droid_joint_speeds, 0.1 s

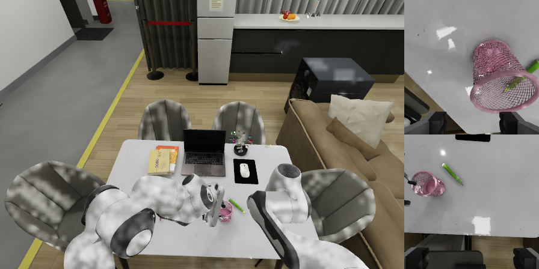R joints 0 -39 1 -159 0 119 45, 323 -291 314, -2 -1 -100, 3 -100 1, 78. L joints -16 21 -26 -129 -60 151 -15, 391 -108 131, -17 -58 -79, 96 -29 0, 50. Camera -44 -16 1135, 70 1 -71, 1 -100 0

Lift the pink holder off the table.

[0.00, 0.00, 0.00, 0.00, 0.00, 0.00, 0.00, 0.00, 0.01, 0.00, -0.02, 0.00, 0.01, 0.01, -0.01, 0.36]
